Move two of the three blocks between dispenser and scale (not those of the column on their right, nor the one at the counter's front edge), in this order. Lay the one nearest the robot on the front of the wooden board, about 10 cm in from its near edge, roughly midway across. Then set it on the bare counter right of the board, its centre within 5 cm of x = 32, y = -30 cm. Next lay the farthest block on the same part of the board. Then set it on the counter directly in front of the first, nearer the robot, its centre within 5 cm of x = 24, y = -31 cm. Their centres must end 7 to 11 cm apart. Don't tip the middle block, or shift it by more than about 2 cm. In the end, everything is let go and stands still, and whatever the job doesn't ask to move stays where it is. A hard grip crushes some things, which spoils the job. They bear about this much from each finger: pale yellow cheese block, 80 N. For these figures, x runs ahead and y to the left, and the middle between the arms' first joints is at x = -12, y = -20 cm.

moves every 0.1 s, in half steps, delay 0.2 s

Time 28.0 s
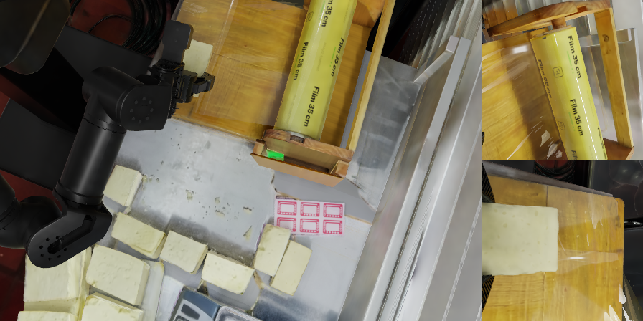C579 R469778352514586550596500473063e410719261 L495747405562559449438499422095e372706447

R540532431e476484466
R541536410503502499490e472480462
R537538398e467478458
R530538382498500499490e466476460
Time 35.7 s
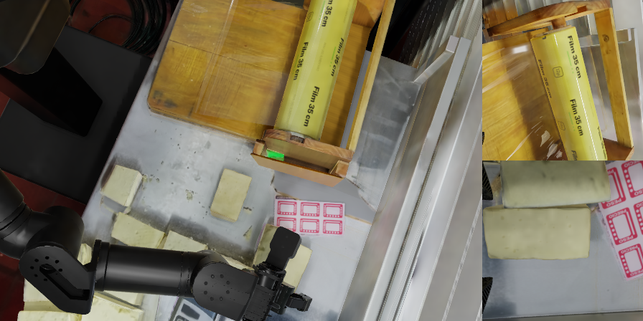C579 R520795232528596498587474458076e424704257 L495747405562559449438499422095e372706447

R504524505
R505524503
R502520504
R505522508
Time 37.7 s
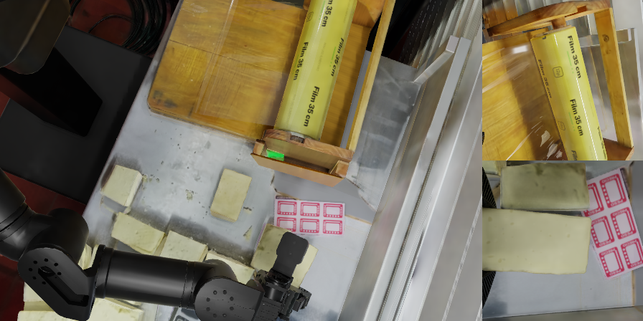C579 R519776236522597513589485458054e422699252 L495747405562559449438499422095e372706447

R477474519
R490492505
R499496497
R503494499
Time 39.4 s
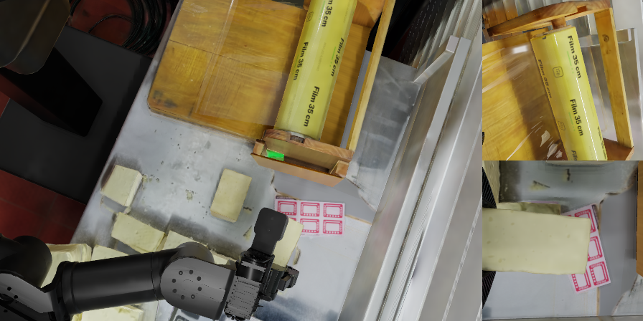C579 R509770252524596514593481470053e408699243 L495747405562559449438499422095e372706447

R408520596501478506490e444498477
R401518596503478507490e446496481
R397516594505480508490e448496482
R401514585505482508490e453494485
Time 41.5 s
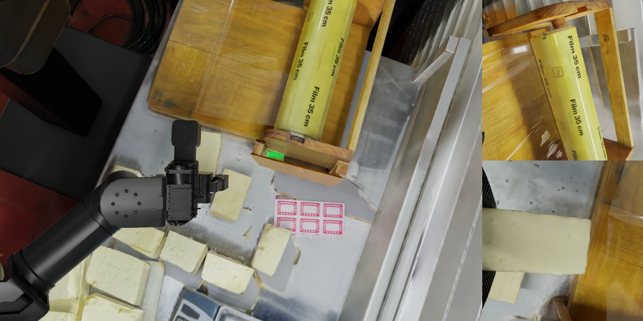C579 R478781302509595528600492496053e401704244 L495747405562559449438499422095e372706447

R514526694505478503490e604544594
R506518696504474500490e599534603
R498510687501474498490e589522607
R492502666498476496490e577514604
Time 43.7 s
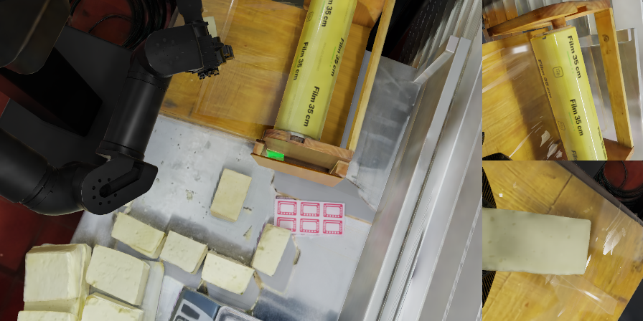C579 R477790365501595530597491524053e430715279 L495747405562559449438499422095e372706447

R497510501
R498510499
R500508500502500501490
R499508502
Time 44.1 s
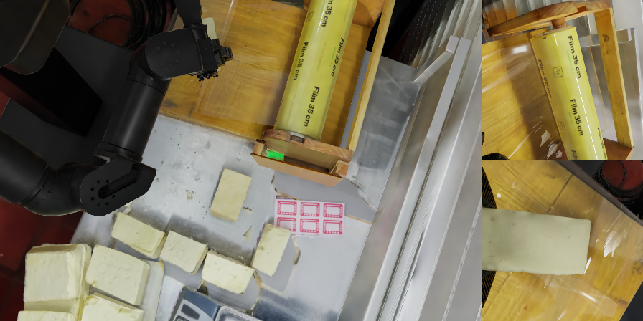C579 R477792365502595531597491524053e429716279 L495747405562559449438499422095e372706447

R497508501
R499508502
R499510502
R496506502
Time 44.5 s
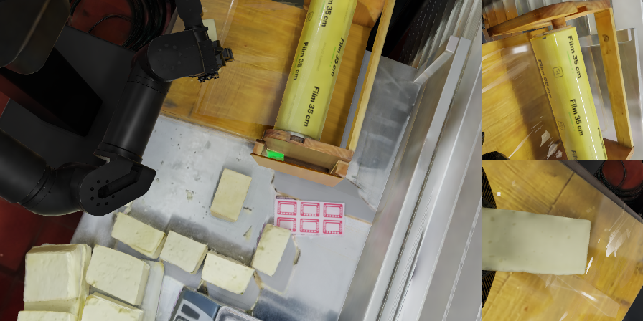C579 R477794364502595531597491524053e429716279 L495747405562559449438499422095e372706447

R495502504502500501528
R495500504502500501528
R496500502502500501525
R497502501501500503512
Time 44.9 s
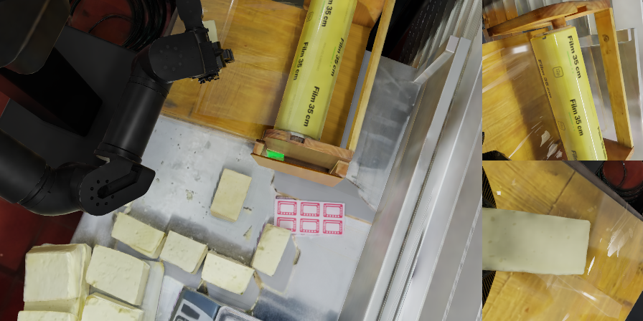C579 R478794365502595532597490523068e428717279 L495747405562559449438499422095e372706447

R496504500
hold
hold
hold
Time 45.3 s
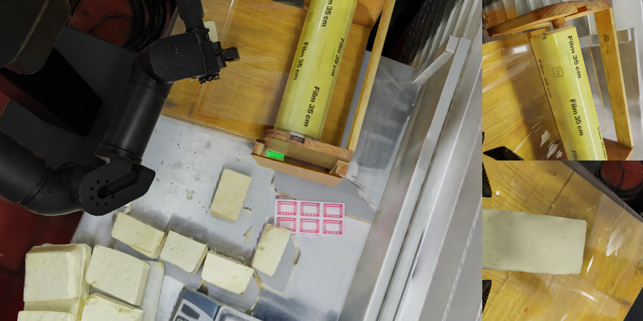C579 R477794365501595532597491523080e428717280 L495747405562559449438499422095e372706447

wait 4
R499500509505506503500
R497500517511510505500
R496500518515512507500
R494500517514514508500
R499502509507510504460
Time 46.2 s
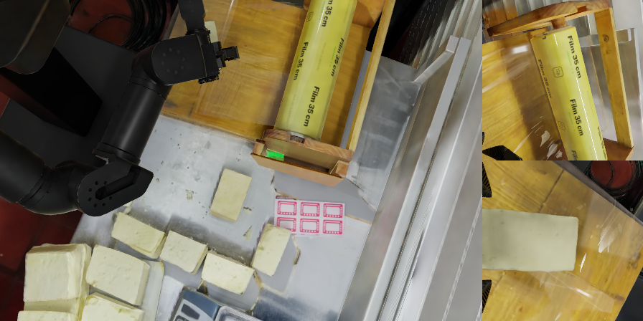C579 R476794368499592539598494516080e426719280 L495747405562559449438499422095e372706447

R499502502502504501460
R500500500500500500460
R500500500500500500460
R497502501499500502460
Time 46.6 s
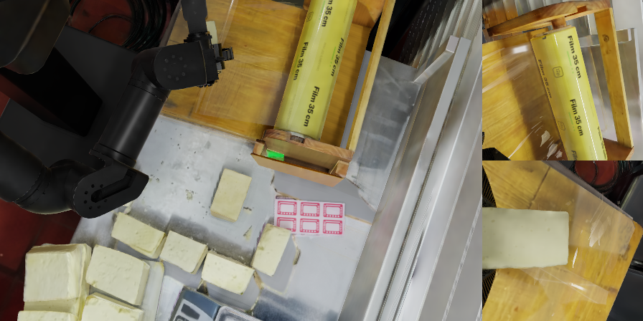C579 R477794369500591541599494513052e425720280 L495747405562559449438499422095e372706447

R497502501499500502460
R497502501500500500460
R496478491500502500490
R494454482500506500490
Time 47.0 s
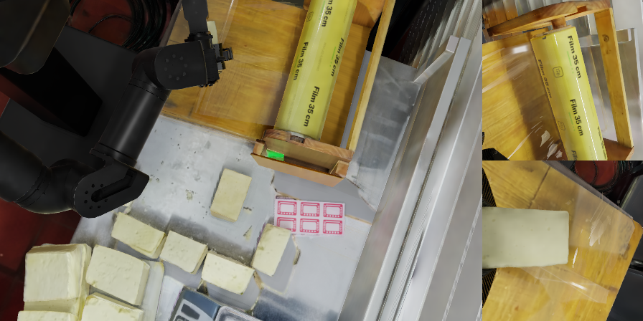C579 R477794369500591541599494513052e424720279 L495747405562559449438499422095e372706447

R496434449501520498490
R500426420502532497490
R497432402501538498490
R492432406501536498490
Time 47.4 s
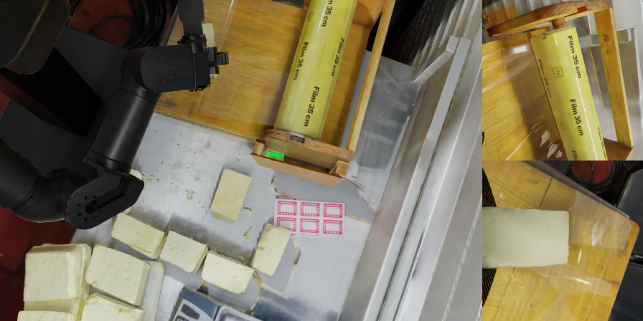C579 R474782356505591540600496496051e420719272 L495747405562559449438499422095e372706447

R494440421499530497490
R497452437499524497490
R500472469501512498490
R504488490
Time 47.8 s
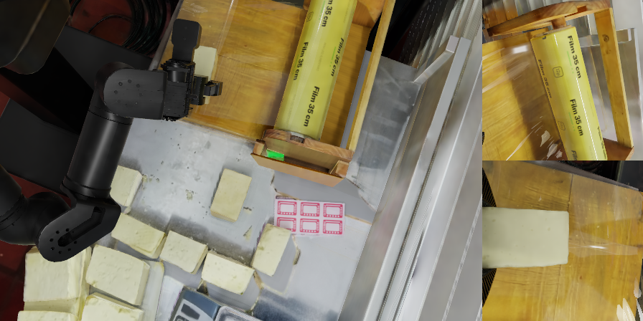C579 R473772342513592538597496477051e415718264 L495747405562559449438499422095e372706447

R504496500
R504494500
R504494500
R506494499
R506496499
R504498500
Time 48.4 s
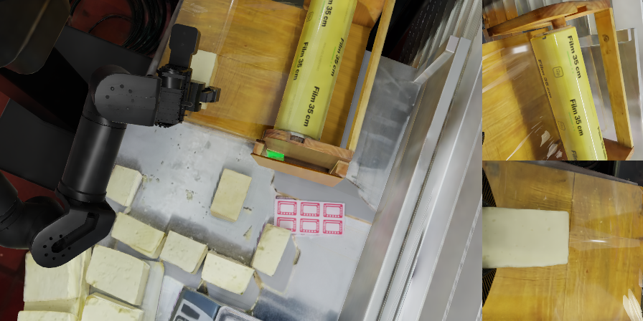C579 R472772342513591538597496476051e414718262 L495747405562559449438499422095e372706447

R503498499
hold
R501504494e493500496
R506516475501502498490e476502485
R506536448502504501490e453506473
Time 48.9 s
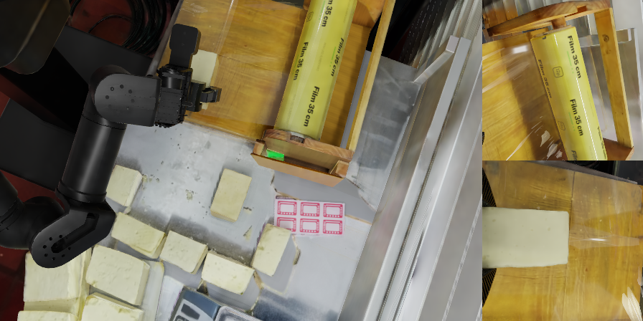C579 R474772341515591539597494476051e411718260 L495747405562559449438499422095e372706447

R500556420502508504490e433504464
R493568397501510506490e417500456
R484572377501510506490e409494453
R474572367500510504490e404484453
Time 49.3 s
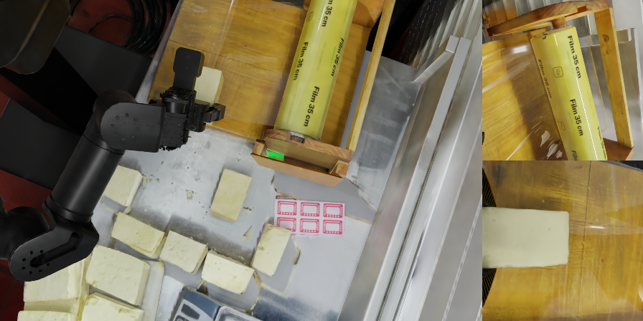C579 R475779328516590540596494474051e401717255 L495747405562559449438499422095e372706447

R463568362498508503490e407476457
R455558371495506504490e415472462
R454546385495506504490e430470469
R459532414e446472476
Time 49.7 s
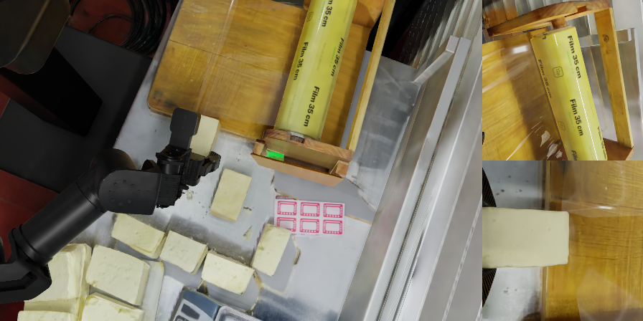C579 R471791303517591538595494470051e385714247 L495747405562559449438499422095e372706447

R471520444e464482485
R484512476e484492495
R493506496
R494502501
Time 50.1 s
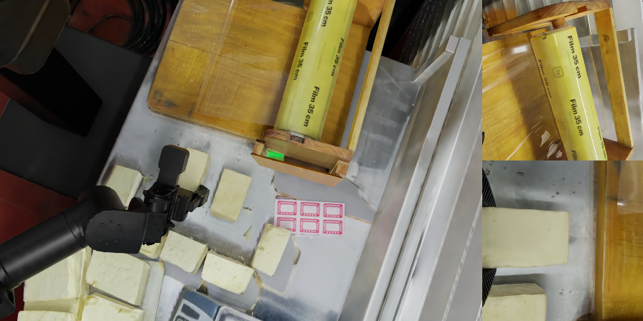C579 R466795291517591537595495469051e377710243 L495747405562559449438499422095e372706447

R494502501
R496502502
R496502502
R496502502
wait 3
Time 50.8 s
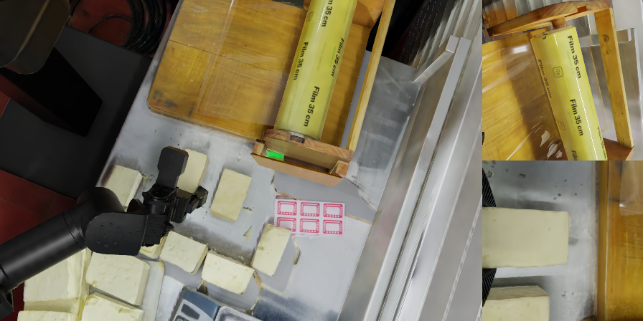C579 R465795291517591537595495469051e377710244 L495747405562559449438499422095e372706447

R503512499498502499490
R507522497
R506526499500502500490
R504522500
R504518500
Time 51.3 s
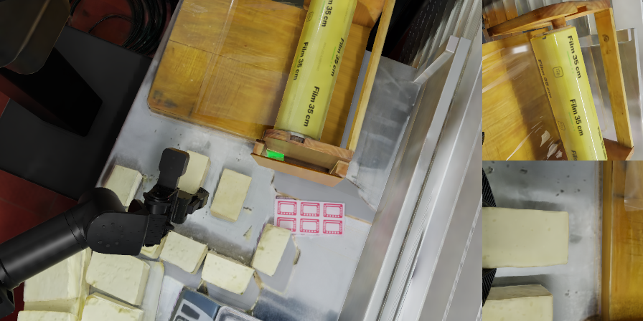C579 R466798290518591537594495467051e377711244 L495747405562559449438499422095e372706447

R502516501
R501508503500502500521
R501504503500502500521
R501502503500500500518
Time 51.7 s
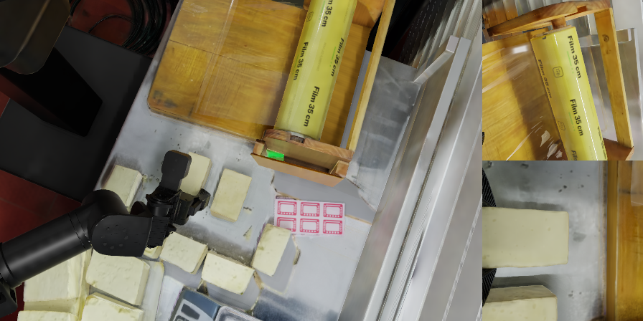C579 R467801290518591537594495467057e378712245 L495747405562559449438499422095e372706447

R498504499500500500509
hold
R497504498
hold
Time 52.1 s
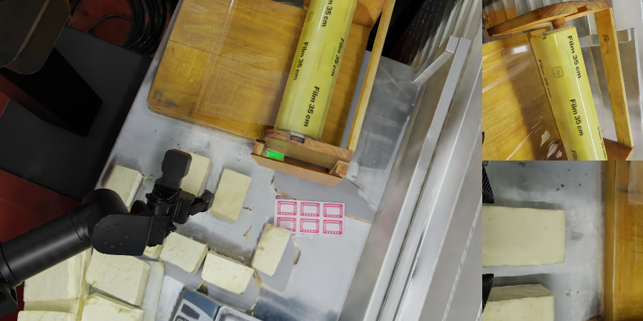C579 R467801290519591537594494467071e378712245 L495747405562559449438499422095e372706447

hold
R496480491
R493458481
R488430469500500500507
R482412461500500500507
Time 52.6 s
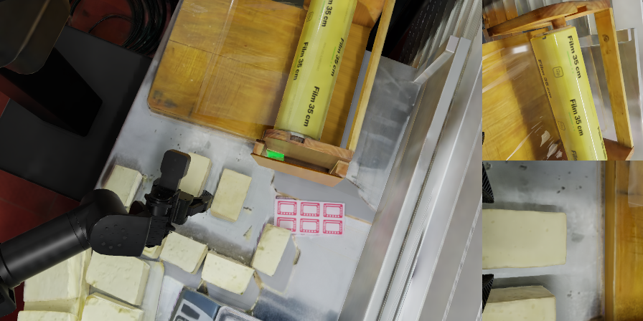C579 R465795289518591537594495467071e376708242 L495747405562559449438499422095e372706447

R483404455498500499517
R482406453497500498514
R485422463498500499516
R487440471497500501510
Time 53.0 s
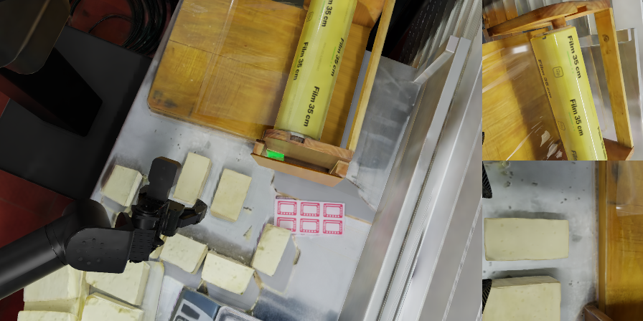C579 R462779282518591538594495467085e372700238 L495747405562559449438499422095e372706447

R493470484497500501506
R499488494
hold
hold
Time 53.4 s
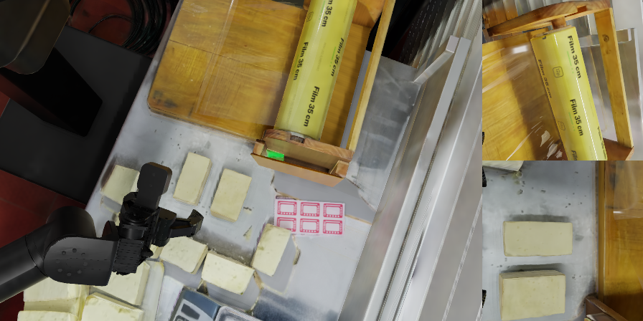C579 R461772279518591537594495467095e369694235 L495747405562559449438499422095e372706447

hold
hold
hold
hold
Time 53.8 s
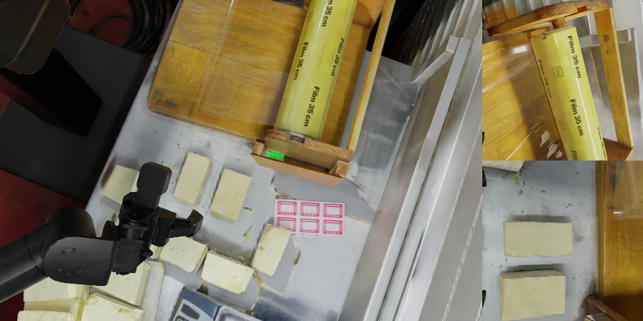C579 R461772279518591537594495467095e369694235 L495747405562559449438499422095e372706447

hold
hold
hold
hold
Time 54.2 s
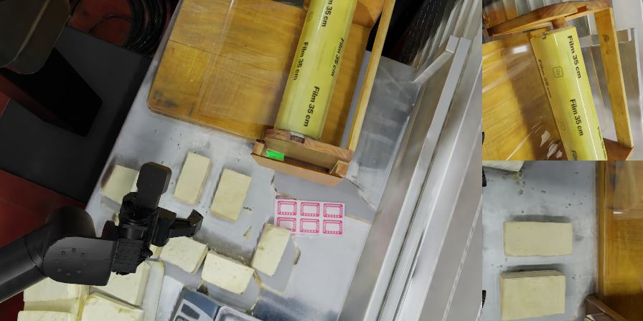C579 R461772278518591537594495467095e369694235 L495747405562559449438499422095e372706447

hold
hold
hold
hold
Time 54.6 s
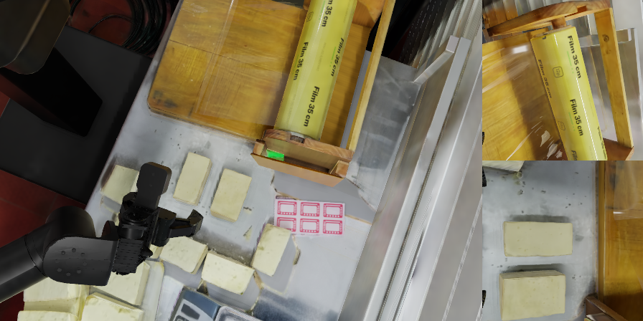C579 R461771278518591537594495467095e369694235 L495747405562559449438499422095e372706447

done
